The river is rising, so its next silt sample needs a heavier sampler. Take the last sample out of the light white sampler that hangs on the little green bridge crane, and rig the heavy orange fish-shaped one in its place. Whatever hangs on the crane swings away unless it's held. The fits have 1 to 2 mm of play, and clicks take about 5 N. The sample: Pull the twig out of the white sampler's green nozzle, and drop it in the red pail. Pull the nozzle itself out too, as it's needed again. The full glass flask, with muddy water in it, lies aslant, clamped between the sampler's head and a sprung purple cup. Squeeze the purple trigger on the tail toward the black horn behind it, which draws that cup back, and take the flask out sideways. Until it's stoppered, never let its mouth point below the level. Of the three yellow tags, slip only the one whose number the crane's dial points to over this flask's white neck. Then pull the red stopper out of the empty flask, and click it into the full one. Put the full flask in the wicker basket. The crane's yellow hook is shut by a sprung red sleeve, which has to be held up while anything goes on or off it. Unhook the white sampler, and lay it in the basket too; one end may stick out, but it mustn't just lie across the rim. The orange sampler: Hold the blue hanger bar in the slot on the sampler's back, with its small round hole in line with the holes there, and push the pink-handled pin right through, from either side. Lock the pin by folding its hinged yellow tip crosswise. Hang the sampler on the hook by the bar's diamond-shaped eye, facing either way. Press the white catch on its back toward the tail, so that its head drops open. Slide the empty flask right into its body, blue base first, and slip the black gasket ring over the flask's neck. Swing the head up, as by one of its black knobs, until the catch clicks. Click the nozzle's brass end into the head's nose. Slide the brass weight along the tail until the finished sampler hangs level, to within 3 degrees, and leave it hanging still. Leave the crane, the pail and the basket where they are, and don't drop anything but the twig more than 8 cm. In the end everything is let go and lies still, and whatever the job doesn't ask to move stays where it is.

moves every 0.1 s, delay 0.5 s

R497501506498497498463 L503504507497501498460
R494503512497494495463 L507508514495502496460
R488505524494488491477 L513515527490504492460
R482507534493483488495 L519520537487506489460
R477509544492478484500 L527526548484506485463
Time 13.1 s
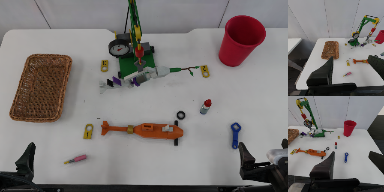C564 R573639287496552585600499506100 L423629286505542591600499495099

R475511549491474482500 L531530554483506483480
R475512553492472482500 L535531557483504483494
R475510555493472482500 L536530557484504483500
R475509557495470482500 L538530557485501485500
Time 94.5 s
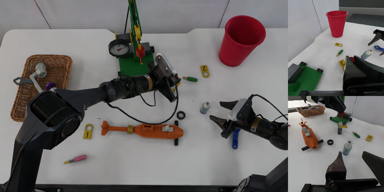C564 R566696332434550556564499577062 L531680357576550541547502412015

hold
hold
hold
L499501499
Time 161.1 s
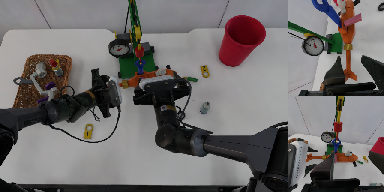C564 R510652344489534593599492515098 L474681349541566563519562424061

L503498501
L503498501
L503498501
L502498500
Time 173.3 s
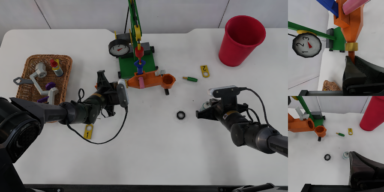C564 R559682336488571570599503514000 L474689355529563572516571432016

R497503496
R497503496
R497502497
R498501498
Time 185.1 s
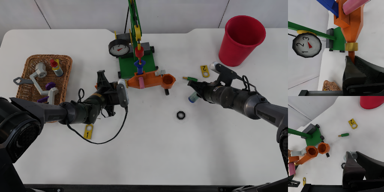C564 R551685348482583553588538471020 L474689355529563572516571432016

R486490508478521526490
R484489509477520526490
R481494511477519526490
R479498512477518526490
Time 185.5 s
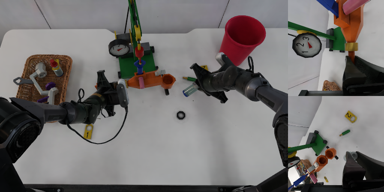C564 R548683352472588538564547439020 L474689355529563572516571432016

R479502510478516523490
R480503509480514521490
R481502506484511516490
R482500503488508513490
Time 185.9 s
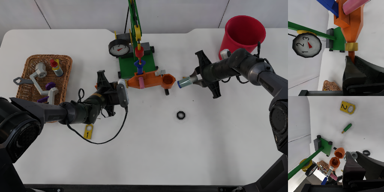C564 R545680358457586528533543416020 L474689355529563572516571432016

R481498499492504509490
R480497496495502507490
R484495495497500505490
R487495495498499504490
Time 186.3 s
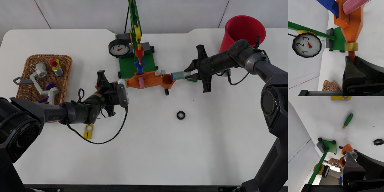C564 R540682362445581520510530405020 L474689355529563572516571432016

R492496496498499503490
R494496496499499503490
R494495496
R494495496
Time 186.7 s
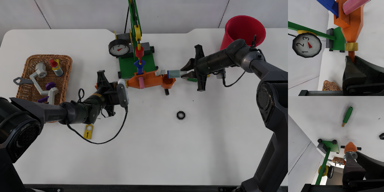C564 R536684364439577517499521402020 L474689355529563572516571432016

R495496496
R496497496
R497498497
R499498498
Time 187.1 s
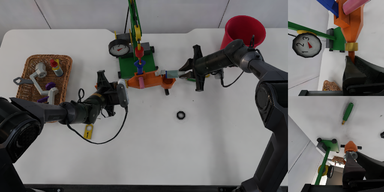C564 R535684364438577517499521402020 L474689355529563572516571432016

R499499498
hold
hold
hold
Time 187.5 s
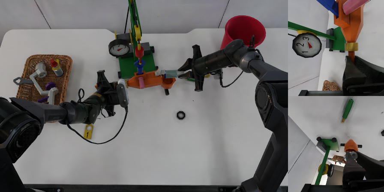C564 R534683364437576516499520402020 L474689355529563572516571432016

hold
hold
hold
hold
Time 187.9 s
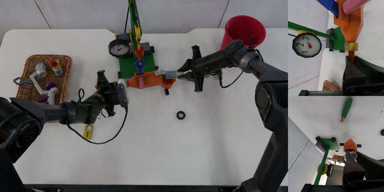C564 R533683363436576515500520402020 L474689355529563572516571432016

R498500499
R495500497499499500490
R495500497
R496500498
R497500498
R497501498
R496501499
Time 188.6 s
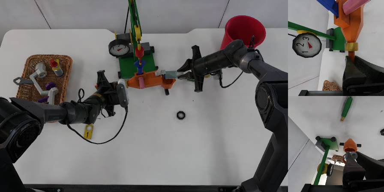C564 R533683363436576515500520402020 L474689355529563572516571432016

R497501498
R499501498
R500501498
R501501498
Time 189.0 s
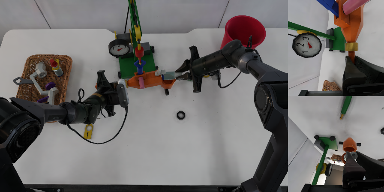C564 R531683362436576514501520402020 L474689355529563572516571432016

R501501497
R500501497
R499501498500499500490
R498502498
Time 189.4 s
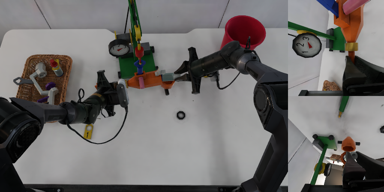C564 R530683361436575514502519402020 L474689355529563572516571432016

R496502499499496500490
R495502499499495500490
R493501501499493500490
R493502502498491500490
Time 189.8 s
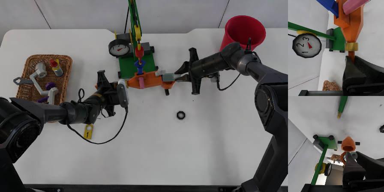C564 R530683360436575515500519402020 L474689355529563572516571432016

R492502503498489500490
R491502503498488500490
R493502503498490499490
R493502501498494499490
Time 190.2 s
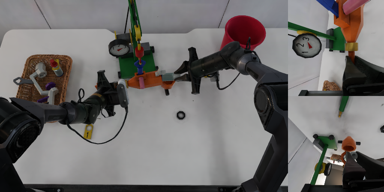C564 R530683361436575514501520402020 L474689355529563572516571432016

R492502501498497500490
R493502500
R492503500
R492503499
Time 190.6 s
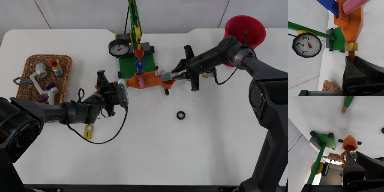C564 R528683362435575507511519402020 L474689355529563572516571432016

R491503499
R490503500
R490503499
R490503500
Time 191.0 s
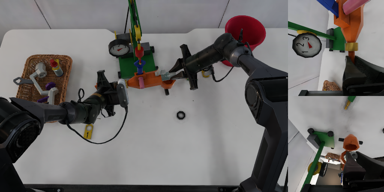C564 R526683362435576503517518403020 L474689355529563572516571432016

R490503500
R489503500
R490503500
R490503500
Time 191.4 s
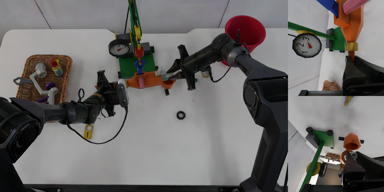C564 R523683362435576503517518403020 L474689355529563572516571432016

R490503500
R491503500
R492503500
R494503500
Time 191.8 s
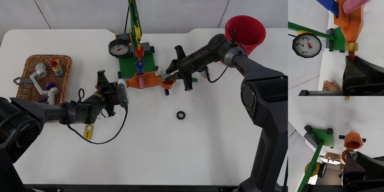C564 R521684361435576502517518403020 L474689355529563572516571432016

R495503501
R496503500
R496503500
R496503500
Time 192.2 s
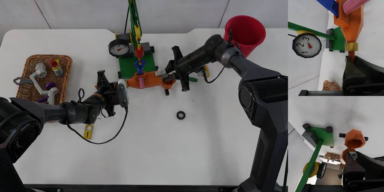C564 R518684361435576502517518403020 L474689355529563572516571432016

R496503500
R496503500
R497502500
R498502500
R498502500
R498501499
R498501499
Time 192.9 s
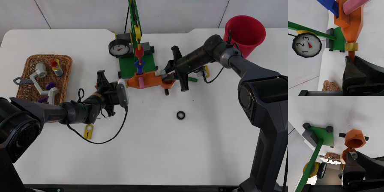C564 R518684361435576503517518403020 L474689355529563572516571432016

hold
hold
hold
R499500499500500500540
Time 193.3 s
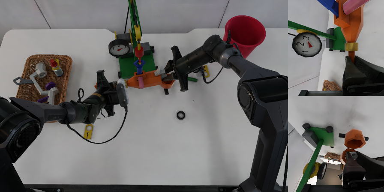C564 R518684361435576503516518403020 L474689355529563572517571432016

R499500499500500500540
R500500500500500500540
R504500500500500499525
R505500500500500499510
R508499502
R508499503
R507499502
R506499502
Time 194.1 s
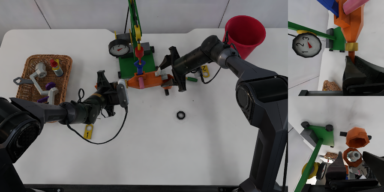C564 R515684361434575502517518403066 L474689355529563572516571432016

R513499503
R519497504
R525495500503499497500
R527493497506497495500
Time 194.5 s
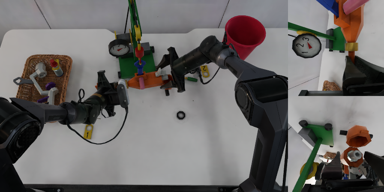C564 R515685360434575502517517403072 L474689355529563572516571432016

R525491487511492489500
R524491481515489484500
R523494477520487480500
R522496477524485479500
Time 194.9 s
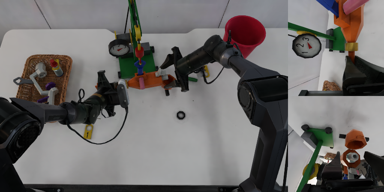C564 R520685361435576502516516403072 L474689355529563572516571432016

R517502479528483481500
R514507482530482483500
R510513485530482483500
R506516488530482483500
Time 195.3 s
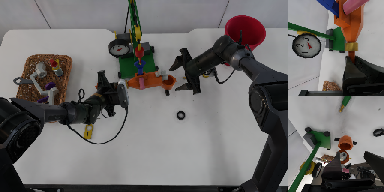C564 R528682357442581504524521405072 L474689355529563572516571432016

R502517489529482481500
R501517490529482479500
R500516490528482481500
R499508497520487487500
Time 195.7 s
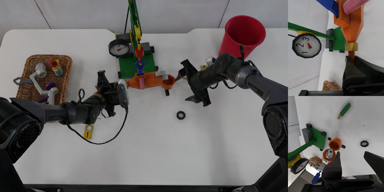C564 R535683347459589519548539421072 L474689355529563572516571431016

R499500503512493494500
R498496506507497498500
R498496505505498499500
R498497503504498499500
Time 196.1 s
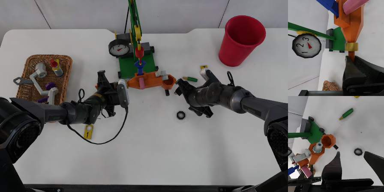C564 R536691340472588537570545445072 L474689355529563572516571431016

R498497503503498499500
R498497503503498499500
R499498502
hold
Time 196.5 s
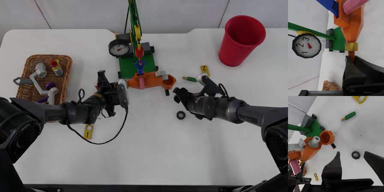C564 R536693339475586545577545455072 L474689355529563572516571431016

hold
hold
R494502497505496496500
R499508490508494486500
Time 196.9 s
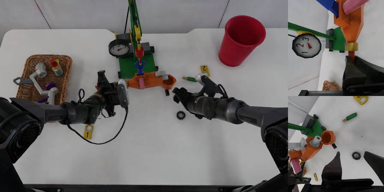C564 R536692340475585546578546458072 L474689355529563572516571431016

R500516481515490473500
R504520477517490467500
R508521477516490465500
R507516483513491471500
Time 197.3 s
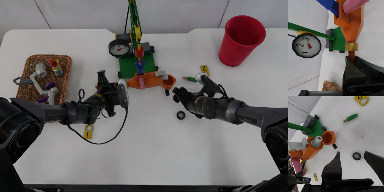C564 R536692340475584547579546460072 L474689355529563572516571431016

R505512486511492476500
R505509489508495482500
R506507491506497486500
R506505495503499492500
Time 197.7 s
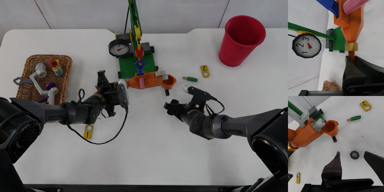C564 R533696334489580559593529478072 L474689355529563572516571431016

R505504497501501496500
R505504498
R504505498
R505505499
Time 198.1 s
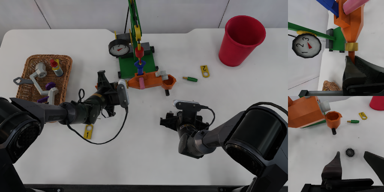C564 R534699329501573569599507491072 L474689355529563572516571431016

R504504499
R503503499
R503502499
hold
